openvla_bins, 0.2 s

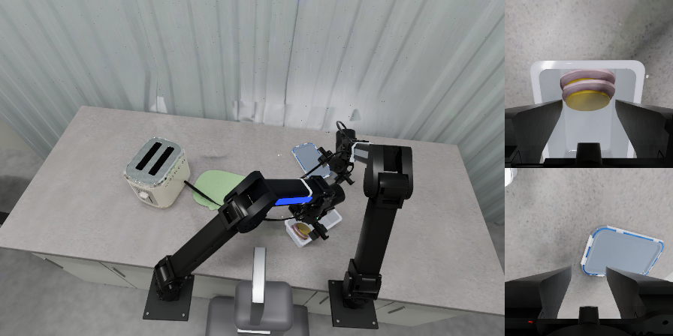R 291 15 1096, -8 29 95, -62 -76 18, 45. L 177 204 987, -4 57 82, -53 -71 46, 62. Camera 984, 2 -57 -82

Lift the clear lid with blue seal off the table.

128 132 145 133 126 161 96 127 116 114 128 128 127 171
